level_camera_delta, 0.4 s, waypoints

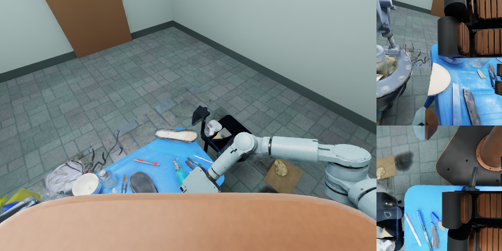R 79 665 159, 51 82 26, 83 -55 9, 109, tips -76 -54 120, -108 -177 112, -83 -188 108, -14 -81 61, 6 -92 53. L -421 736 68, -44 79 42, 47 -20 86, 100, tips -76 62 115, -99 174 111, -75 188 107, -12 82 61, 8 92 52. Base. Camera 814, 0 79 62, 100 0 0

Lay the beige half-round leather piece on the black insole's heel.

R500500500500500500501t500499500i500500500r500500500l500500500 L490498493500498501502t500500500i500500500m500500500r500500500l500500501 B500500501
